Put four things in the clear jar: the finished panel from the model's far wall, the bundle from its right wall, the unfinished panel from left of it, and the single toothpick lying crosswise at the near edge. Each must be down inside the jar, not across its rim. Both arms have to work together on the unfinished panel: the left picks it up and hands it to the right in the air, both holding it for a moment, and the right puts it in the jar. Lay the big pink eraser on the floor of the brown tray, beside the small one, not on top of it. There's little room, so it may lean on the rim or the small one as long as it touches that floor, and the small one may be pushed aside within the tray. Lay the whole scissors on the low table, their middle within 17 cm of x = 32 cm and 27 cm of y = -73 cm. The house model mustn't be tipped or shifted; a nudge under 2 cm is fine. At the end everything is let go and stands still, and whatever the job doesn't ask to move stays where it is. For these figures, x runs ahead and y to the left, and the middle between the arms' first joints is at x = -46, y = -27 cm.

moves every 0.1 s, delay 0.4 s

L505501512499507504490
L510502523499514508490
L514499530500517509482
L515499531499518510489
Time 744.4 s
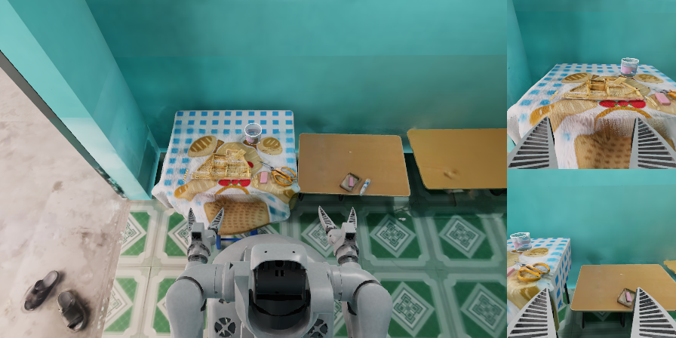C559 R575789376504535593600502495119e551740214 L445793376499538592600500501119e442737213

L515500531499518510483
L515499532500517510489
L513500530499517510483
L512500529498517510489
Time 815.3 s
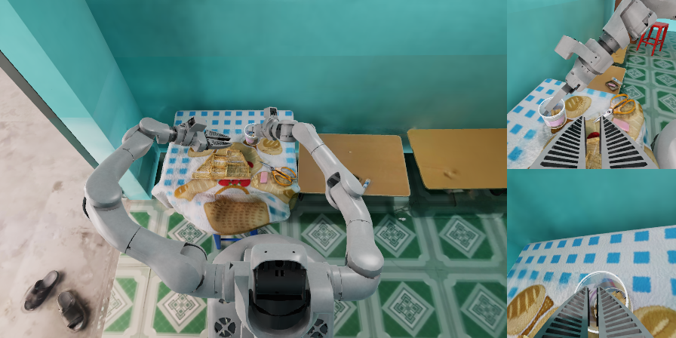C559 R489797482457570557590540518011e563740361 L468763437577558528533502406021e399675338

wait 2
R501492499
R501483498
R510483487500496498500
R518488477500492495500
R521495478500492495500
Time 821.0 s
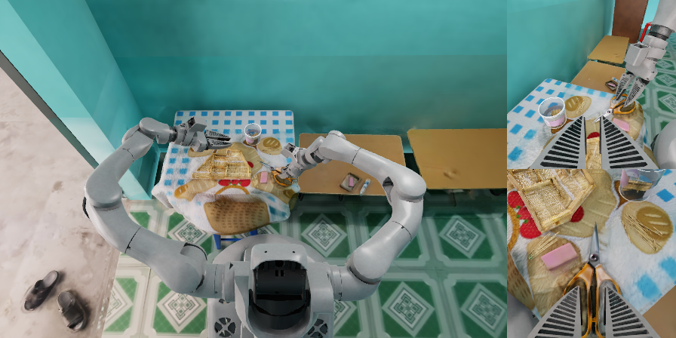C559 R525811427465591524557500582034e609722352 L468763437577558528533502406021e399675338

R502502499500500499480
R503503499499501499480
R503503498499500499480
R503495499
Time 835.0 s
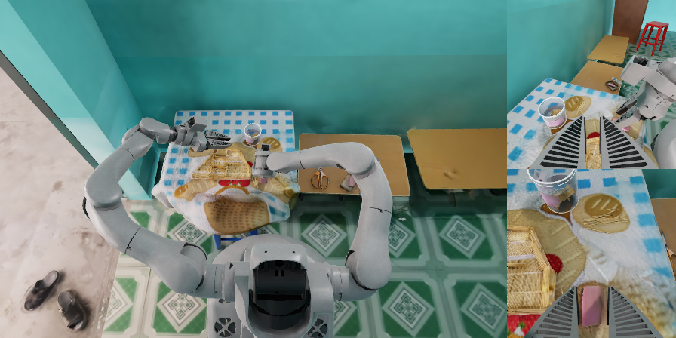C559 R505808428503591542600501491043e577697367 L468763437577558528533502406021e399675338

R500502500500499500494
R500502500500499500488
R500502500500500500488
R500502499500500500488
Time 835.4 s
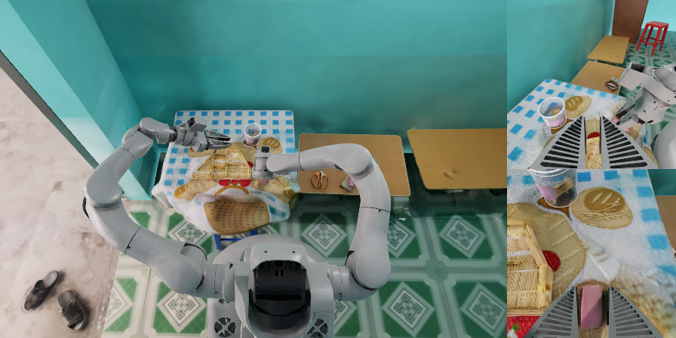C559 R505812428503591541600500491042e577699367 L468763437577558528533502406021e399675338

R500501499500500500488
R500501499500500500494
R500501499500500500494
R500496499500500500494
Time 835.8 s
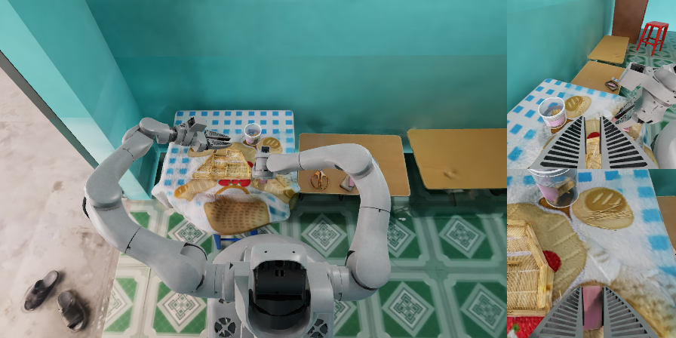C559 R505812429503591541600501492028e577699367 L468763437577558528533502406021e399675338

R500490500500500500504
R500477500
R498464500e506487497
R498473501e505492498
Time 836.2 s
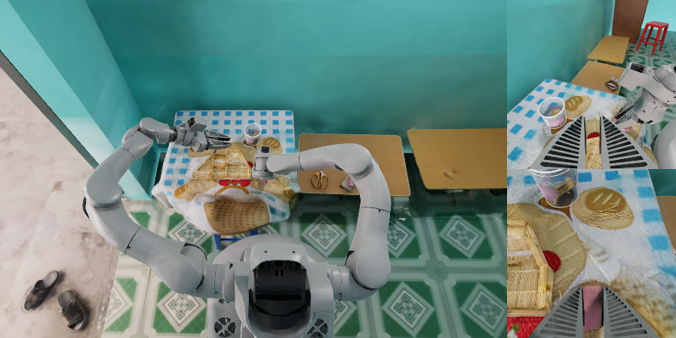C559 R505812429503591541600501492027e577699367 L468763437577558528533502406021e399675338

R500490500
R499497499
R499497500
R499497500
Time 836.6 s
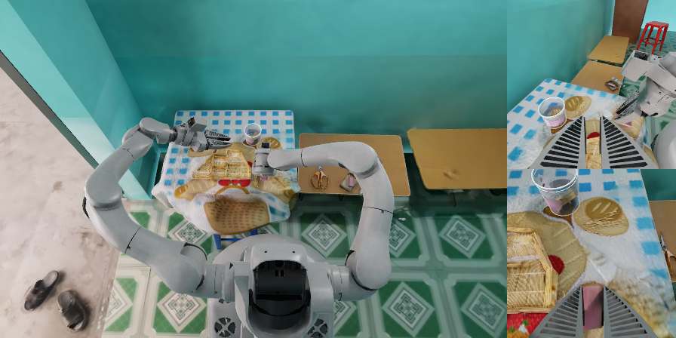C559 R505805428503591541600500492027e578696366 L468763437577558528533502406021e399675338

R498496500
R498497500
R499498500
hold
hold
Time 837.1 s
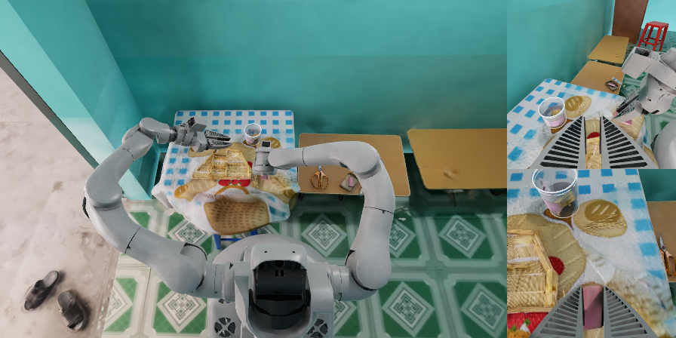C559 R505803429503591541600500492027e579696366 L468763437577558528533502406021e399675338

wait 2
R515500501501502499500
R530500502503504498500
R540500505505505498500
R527499504504504499500
R527499504503504499500
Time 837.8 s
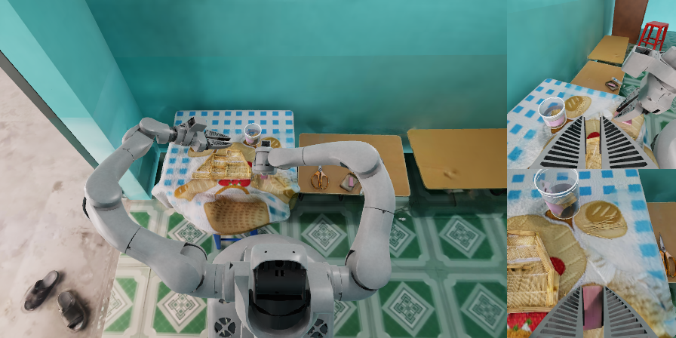C559 R505803429503591541600501492027e579696366 L468763437577558528533502406021e399675338

R535500505504505498500
R541500505505506498500
R526499504504503499500e509488494
R526499504503503499500e508487494
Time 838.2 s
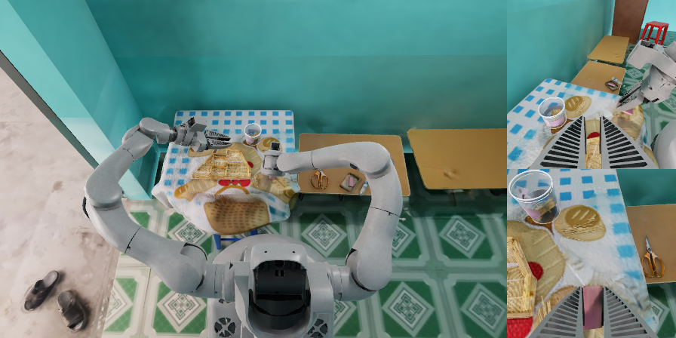C559 R517802428507589545599499487027e586693364 L468763437577558528533502406021e399675338

R531497505504504499500
R538498505505506498500
R525499504504504499500
R525500504504503499500
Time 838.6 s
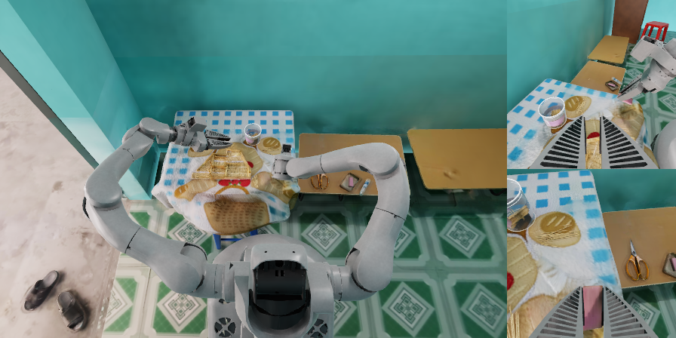C559 R529803429511587548598497481027e592691361 L468763437577558528533502406021e399675338

R534502504504504499500e509490493
R538503504505505499500e509489492
R536502507506505498500
R535505507505505498500
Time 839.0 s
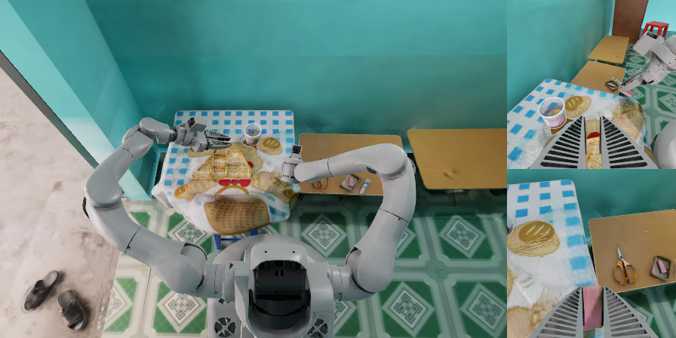C559 R541802430516584552597497476027e597688358 L468763437577558528533502406021e399675338

R534507506505505499500
R533510506505505499500
R534514505504505499500e501501500
R531516504504504499500e499501501
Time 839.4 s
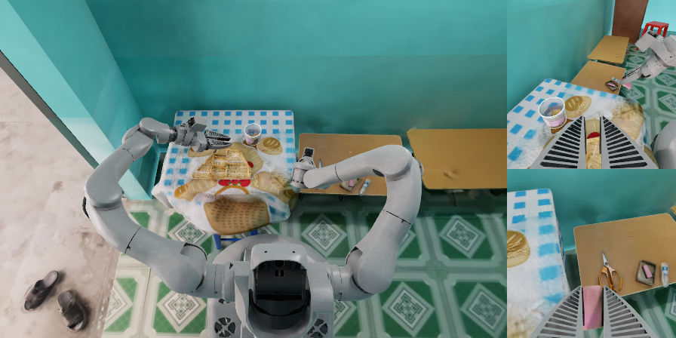C559 R555804431522580556595496469027e601686356 L468763437577558528533502406021e399675338

R530514507505504498500
R530518507504504498500
R530521505504504499500
R528523506504504499500
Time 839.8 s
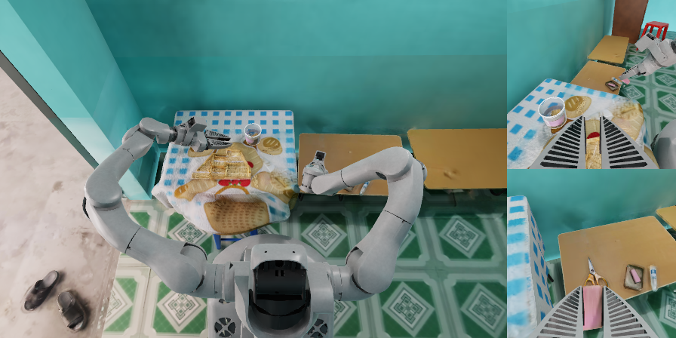C559 R567807432526577558593496463027e603687354 L468763437577558528533502406021e399675338

R529525506504505499500
R529526506503504498500
R527528505503504498500
R526530506504504498500
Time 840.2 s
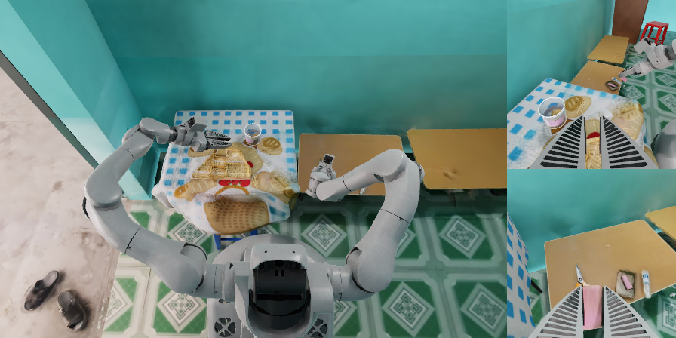C559 R580814435532572561590496457027e604692355 L468763437577558528533502406021e399675338

R526532506504503498500
R517521502
R517521502502502499500
R521525507503503499500
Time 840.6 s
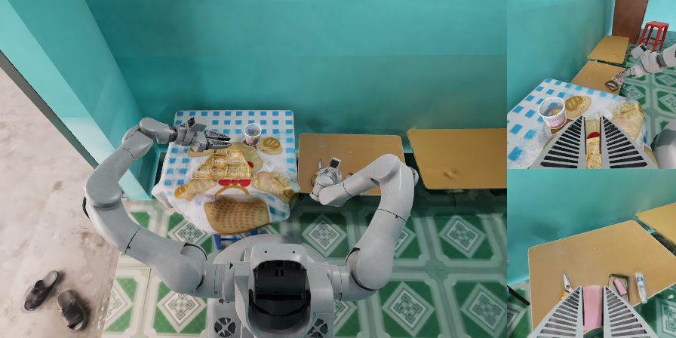C559 R591823438537568563587497451027e605701356 L468763437577558528533502406021e399675338

R524532506503503499500
R514522503
R515522502502503499500
R519525507503503499500
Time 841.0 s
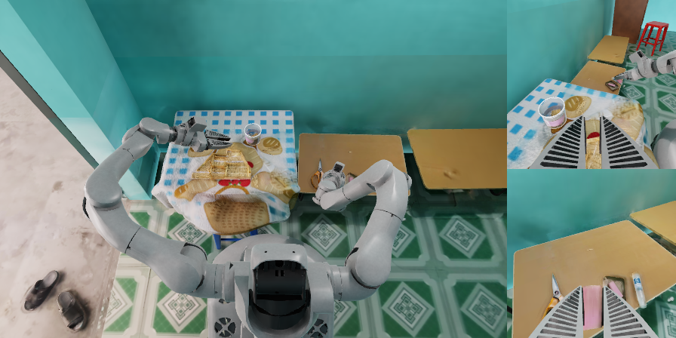C559 R598832440541565564585497448027e604710357 L468763437577558528533502406021e399675338

R521530505503503499500
R515522501502502499500
R513519500502502499500
R511517503502502499500
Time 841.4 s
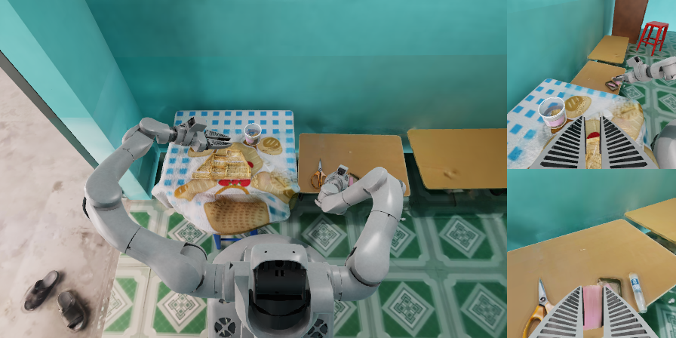C559 R606840442544562564583498444027e604720356 L468763437577558528533502406021e399675338

R511516502
R508514501501501500500e502519492
R507512501e502517492
R510512498500501499500
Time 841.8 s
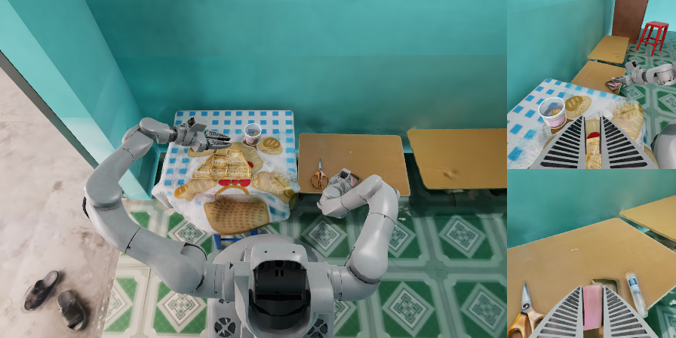C559 R612848444547560565581499441027e603730354 L468763437577558528533502406021e399675338

R506509499
R502507500501500499500
R502507500
R503506500
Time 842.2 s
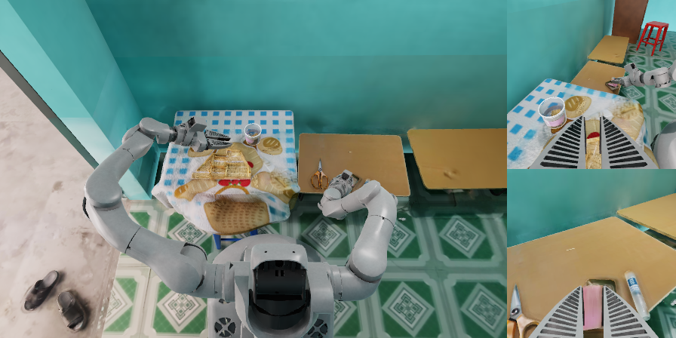C559 R615853445549558565580500440027e603736352 L468763437577558528533502406021e399675338

R503506501501501500500
R502505500
R500504499
R500502499
